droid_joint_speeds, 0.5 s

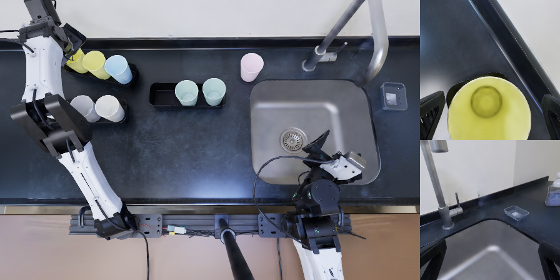R joints 7 7 3 -2 45 9, 217 -346 181, 78 -62 -9, -63 -78 -6, 94. L joints 19 143 135 -49 -15 -34, 567 485 94, 39 42 -82, 82 -56 11, 93. Camera 91 -3 763, 24 0 -97, 0 -100 -1

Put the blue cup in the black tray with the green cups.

[0.00, 0.00, 0.00, 0.00, 0.00, 0.00, 0.00, -0.09, -0.19, 0.03, -0.36, 0.07, -0.11, 0.00]
